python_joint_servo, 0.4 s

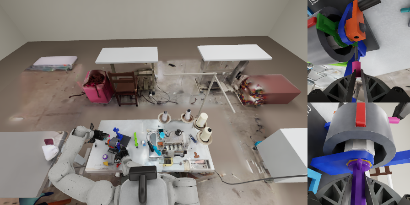R joints -75 -97 22 -73 -53 42 -3, 425 251 77, 86 42 -30, 39 -15 91, 16. L joints 17 -22 0 -63 125 -21 62, 492 355 147, 29 -58 -76, 74 64 -20, 11. Camera -71 -56 1216, 66 -2 -75, -5 -100 -2
right.servo_j([-1.307, -1.693, 0.381, -1.283, -0.928, 0.730, -0.047])
right.gripper.move(0.016)
left.servo_j([0.289, -0.383, -0.001, -1.104, 2.178, -0.367, 1.075])
left.gripper.move(0.011)

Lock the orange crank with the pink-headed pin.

right.servo_j([-1.303, -1.695, 0.381, -1.283, -0.925, 0.725, -0.041])
right.gripper.move(0.001)
left.servo_j([0.300, -0.386, 0.001, -1.095, 2.178, -0.354, 1.072])
left.gripper.move(0.000)
